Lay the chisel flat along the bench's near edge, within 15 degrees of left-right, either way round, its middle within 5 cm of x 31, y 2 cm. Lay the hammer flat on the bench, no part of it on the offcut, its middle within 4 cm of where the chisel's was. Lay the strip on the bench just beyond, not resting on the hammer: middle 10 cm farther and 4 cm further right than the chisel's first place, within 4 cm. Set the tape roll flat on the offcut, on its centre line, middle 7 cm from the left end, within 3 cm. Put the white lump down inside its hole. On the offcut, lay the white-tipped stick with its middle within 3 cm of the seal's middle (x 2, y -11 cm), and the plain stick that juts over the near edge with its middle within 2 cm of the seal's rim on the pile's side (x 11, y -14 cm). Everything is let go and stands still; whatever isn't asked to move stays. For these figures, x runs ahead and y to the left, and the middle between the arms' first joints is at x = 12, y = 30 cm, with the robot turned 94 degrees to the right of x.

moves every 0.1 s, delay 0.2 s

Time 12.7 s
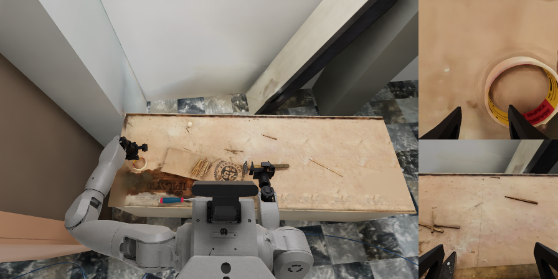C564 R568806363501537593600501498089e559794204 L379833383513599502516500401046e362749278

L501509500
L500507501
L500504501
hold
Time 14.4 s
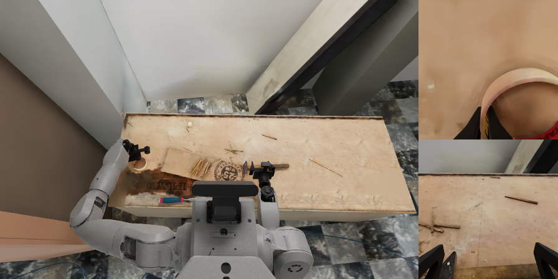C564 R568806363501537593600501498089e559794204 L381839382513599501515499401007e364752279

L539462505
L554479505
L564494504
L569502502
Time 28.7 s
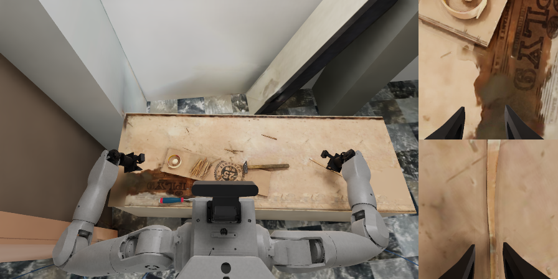C564 R681836364488599508557500582027e653748261 L395808358541591506515500401039e359750247

hold
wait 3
R498505499499496499500
R497510498498492497500
R497513499498493497500
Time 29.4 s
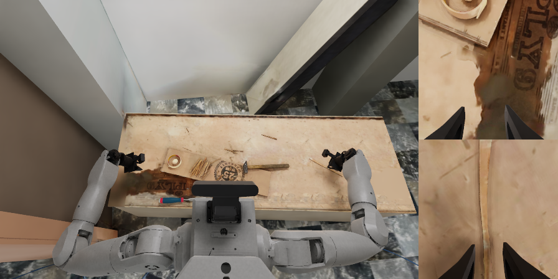C564 R681835365488599509556500583027e652748262 L395808358541591506515500401039e359750247

R498513501499496498500
R501511501
R501509501
R501507501
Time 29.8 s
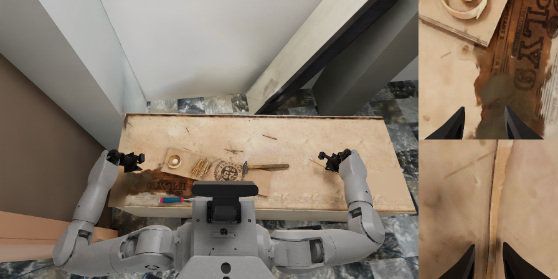C564 R679840364490599505548500587027e651750264 L395808358541591506515500401039e359750247

R501506501
R502503502
R502503501
R501503500
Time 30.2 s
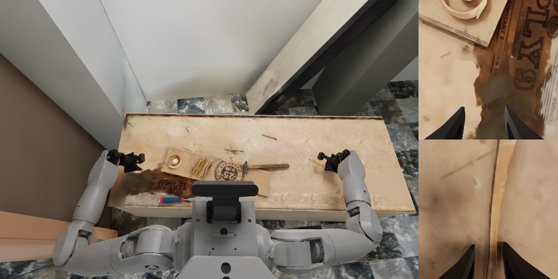C564 R679842364489599505548501587028e650752265 L395808358541591506515500401039e359750247

R501503500
R501503501
R501502501
R501502500
R500502500
hold
R501501501501500500471
R501500501501500499472
R500500500500500499486
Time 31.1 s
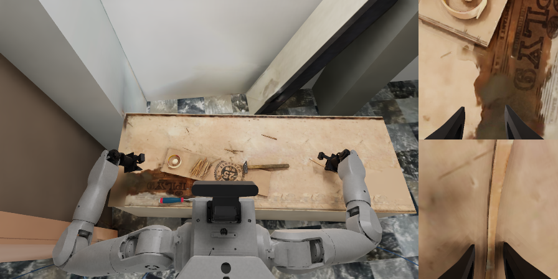C564 R679842364490599505548500588021e650752265 L395808358541591506515500401039e359750247

R500500499500500500492
R500500498500500500492
R500500498500500500492
hold
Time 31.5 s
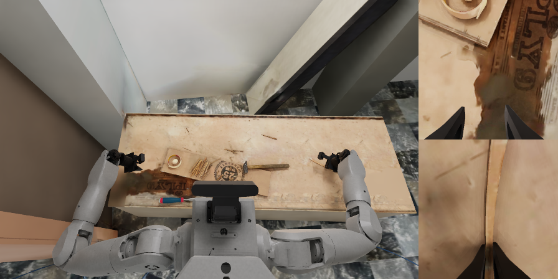C564 R679842365490599506548499588008e650752265 L395808358541591506515500401039e359750247

hold
R500486499
R500473499
R491455503
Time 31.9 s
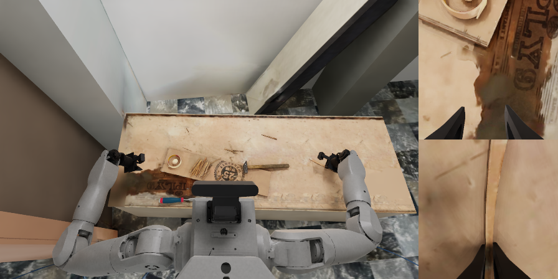C564 R679842364491599506548499588008e651750264 L395808358541591506515500401039e359750247

R485441509500498499492
R463454517501495500492
R448475520501494500492
R435494520501494501492
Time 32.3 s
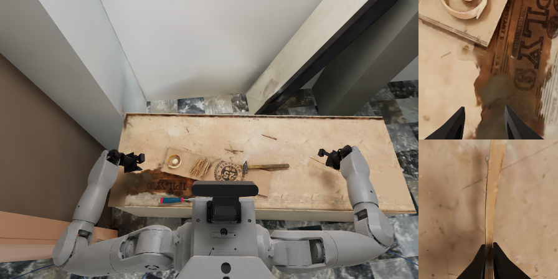C564 R674826366491599505547500588008e654744262 L395808358541591506515500401039e359750247

R430500521500493501492
R433498523501494501492
R434492528502494501492
R435490528502494501492
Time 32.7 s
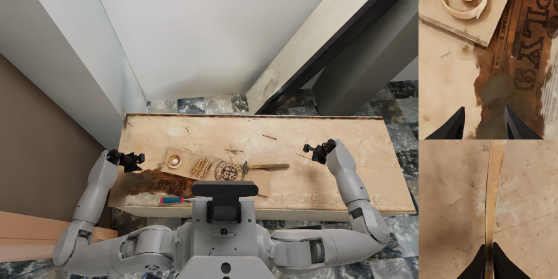C564 R650825372491600503540501592008e652747265 L395808358541591506515500401039e359750247

R436491528502494501492
R435492527502494501492
R433493526502494501492
R433492527502494501492
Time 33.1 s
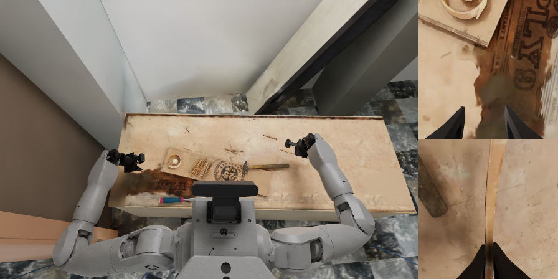C564 R622824383491600503531500595008e644756275 L395808358541591506515500401039e359750247

R434491527502494502492
R434491527502494502492
R434492526502494501492
R434493525502495501492
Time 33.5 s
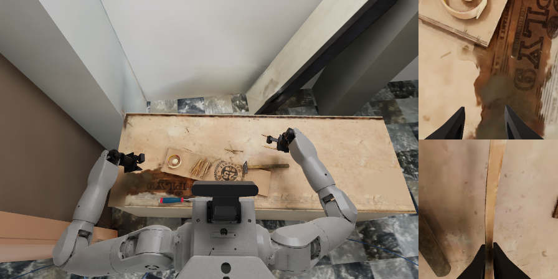C564 R596824392490599503523499597008e634764287 L395808358541591506515500401039e359750247

R435492526501495501492
R436492526501494501492
R435491527502494501492
R434491526501495501492
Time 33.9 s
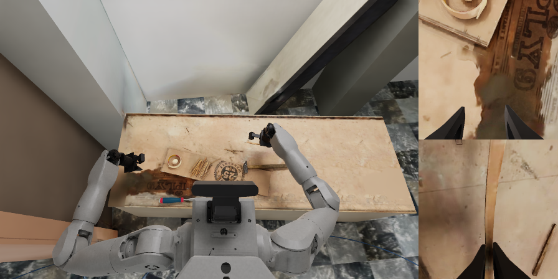C564 R574825399490599503516499599008e622768298 L395808358541591506515500401039e359750247

R434493524501495501492e460497537
R434493525501494501492e459495536
R435490526501494501492
R436489528502495501492
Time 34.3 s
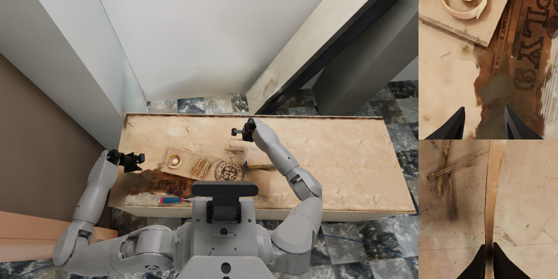C564 R545825408490599502506499600008e604770313 L395808358541591506515500401039e359750247

R433490526502494501492
R432493523501494501492
R432494523501494501492
R436503525501494501492
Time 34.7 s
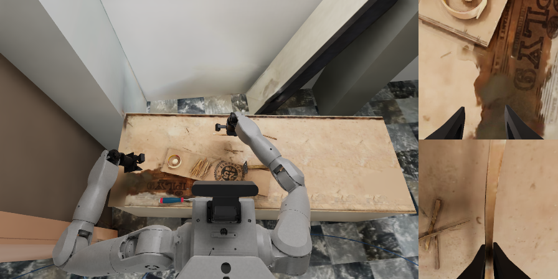C564 R524824416489599502500498600008e588768324 L395808358541591506515500401039e359750247

R439512526501495501492
R458527521500497501492e442488514
R474538516e450491508
R489531508
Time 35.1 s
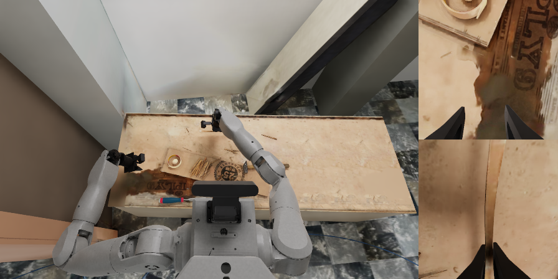C564 R503828426489599503494496600008e566765331 L395808358541591506515500401039e359750247

R498520503
R502509505
R501504505
R500501505
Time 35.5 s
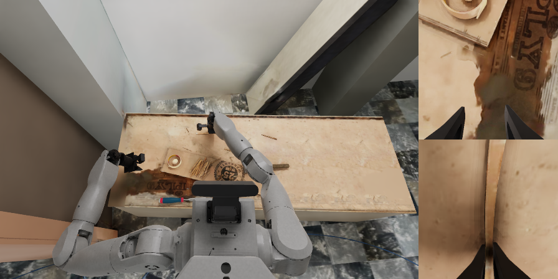C564 R498841428489599502492497600008e553763333 L395808358541591506515500401039e359750247

R500503503
R500501503
R500500502
R501500502
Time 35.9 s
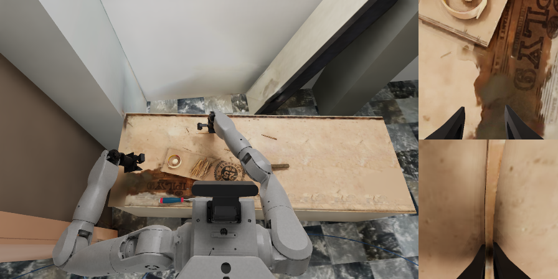C564 R498841429489599502493497600008e551762334 L395808358541591506515500401039e359750247

R501500502
hold
hold
R501500501501499500514
R501499501501499500514
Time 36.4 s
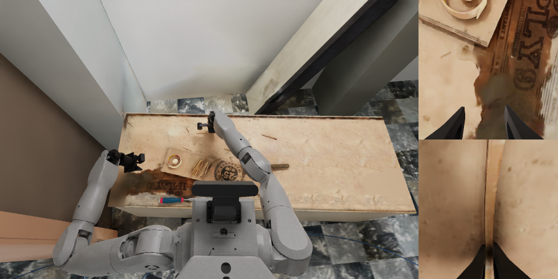C564 R498841430489599502493497600008e551762334 L395808358541591506515500401039e359750247

R501500500500500500512
R501500498
hold
hold
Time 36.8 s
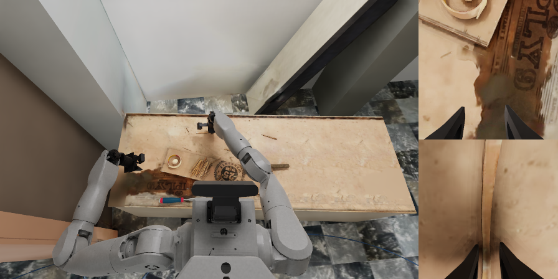C564 R498841430488599503492496600021e551762334 L395808358541591506515500401039e359750247

hold
R500487500
R500475500
R502460495501498500500
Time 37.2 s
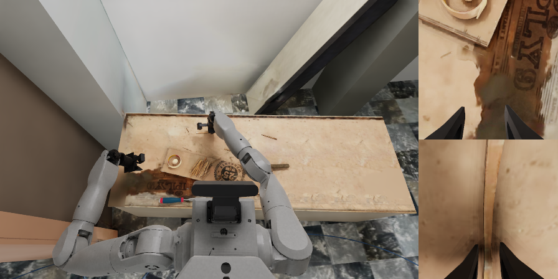C564 R498841429488599502492497600021e552762334 L395808358541591506515500401039e359750247

R505450488502496499500
R509465469502492498500
R512486453502490498500
R513502440500488497500
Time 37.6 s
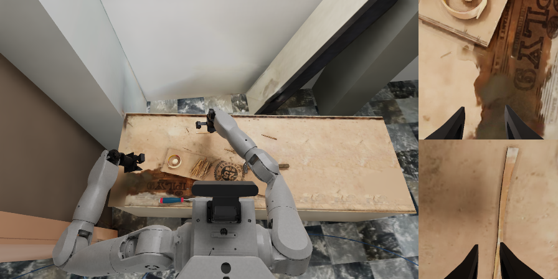C564 R497823423488599502486496599021e565764331 L395808358541591506515500401039e359750247

R514509435499488496500
R512504440501488497500
R510498443502488498500e544501485
R510497445502488498500e542495489
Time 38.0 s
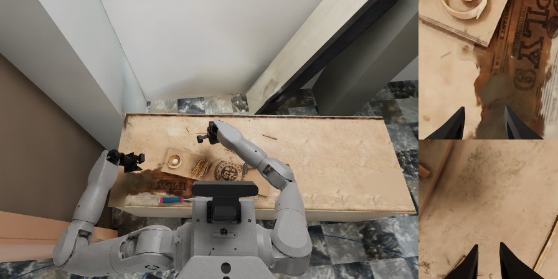C564 R500826396493600499468499595021e583769324 L395808358541591506515500401039e359750247

R511496446501488498500
R511495447502489498500
R510497444502488498500
R509501440501488498500e529492490
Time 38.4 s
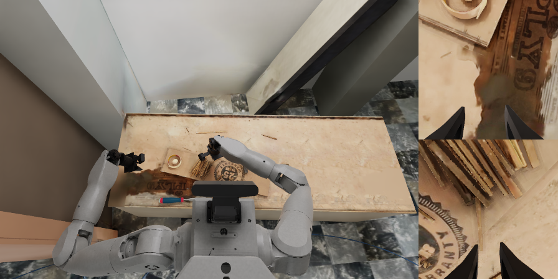C564 R503825376495600499454499589021e596770318 L395808358541591506515500401039e359750247

R508502440501488498500e527490493
R508505457502491498500
R505507475503494500500
R502512490502497500500
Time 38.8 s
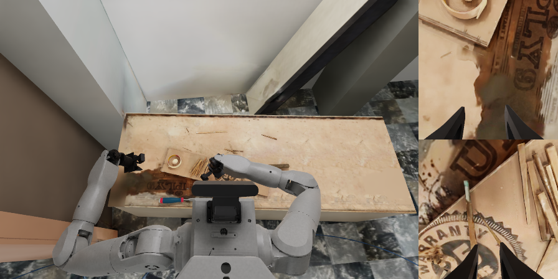C564 R505827349500600497439502579021e607769313 L395808358541591506515500401039e359750247

R500514494e501499501
R500509499e501497503
R500501505
R499495509
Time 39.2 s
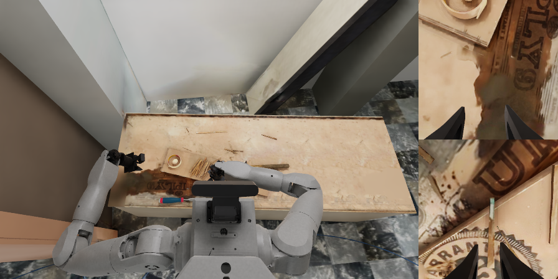C564 R506832343500600498435501576021e609769311 L395808358541591506515500401039e359750247

R499497506
R499498504
R499498504
R500499503
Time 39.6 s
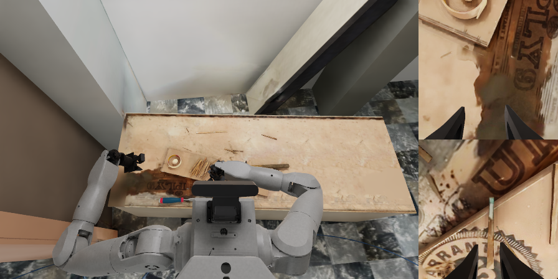C564 R506831344500600499435501576021e609768312 L395808358541591506515500401039e359750247

R500499502
hold
hold
R506501506
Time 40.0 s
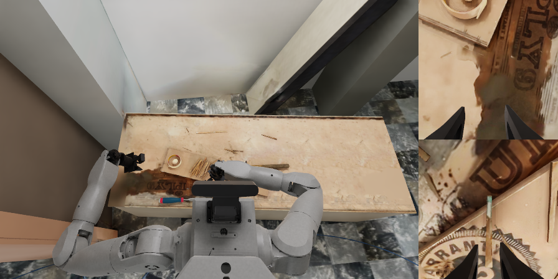C564 R506831345500600500436500576021e610768312 L395808358541591506515500401039e359750247

R513502511
R514509511
R512515509
R506516502
R501514497e500499501
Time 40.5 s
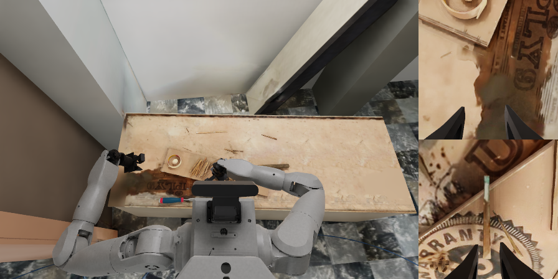C564 R511834350500600501436499577021e611767311 L395808358541591506515500401039e359750247

R500511496e500498502
R500507498
R500504501
R500503500
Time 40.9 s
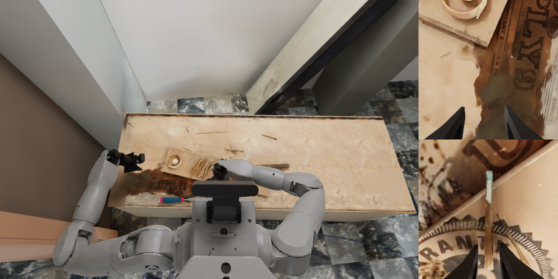C564 R511837349500600500436500577021e611767311 L395808358541591506515500401039e359750247

R500503500
R500503500
R500503500
R500503500
R500503500
R500503500
R500502500500500500478
R500500500500500500478
R500500500501499500491
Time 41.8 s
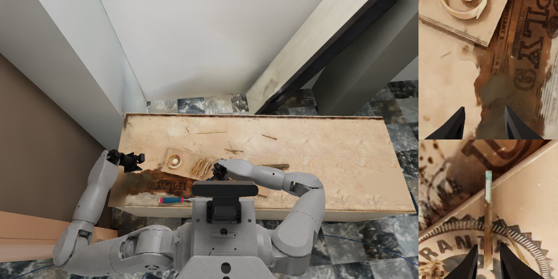C564 R511837349500600499436501577009e611767311 L395808358541591506515500401039e359750247

R501499499501499500493
R501500499500500500493
R500500499500500500493
hold
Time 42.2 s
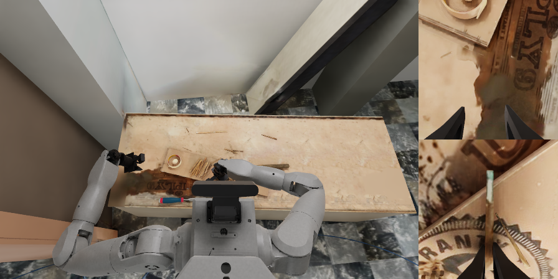C564 R511837349500600500436500577008e612767311 L395808358541591506515500401039e359750247

R501486500
R503474501500501500493
R521476509500508500493
R536482520501514500493
R547499520500516499493
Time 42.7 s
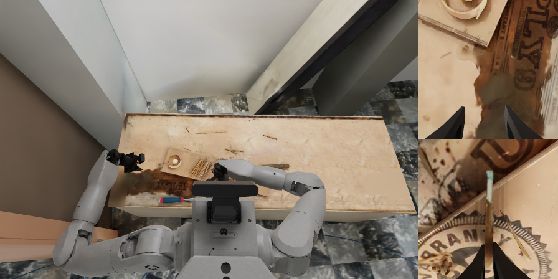C564 R511832348499600500437500577008e613765311 L395808358541591506515500401039e359750247

R545511516499515499493
R527519506498509499493
R511522498498503499493
R500516496
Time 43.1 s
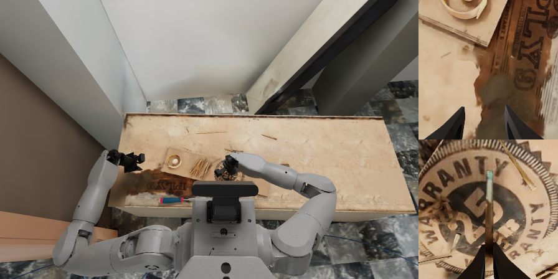C564 R528831357500600502453498588008e622762307 L395808358541591506515500401039e359750247

R497510497
R498504499
hold
hold
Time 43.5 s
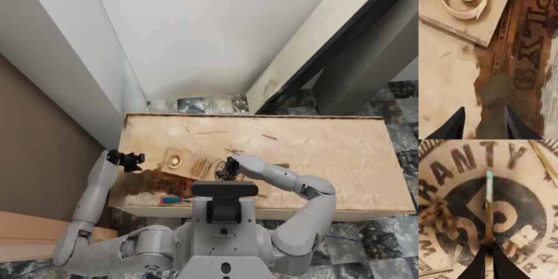C564 R529837356501600500455500589008e622763305 L395808358541591506515500401039e359750247

hold
R499500500500500501514
R499500500500500501509
R500500499500500500506
hold
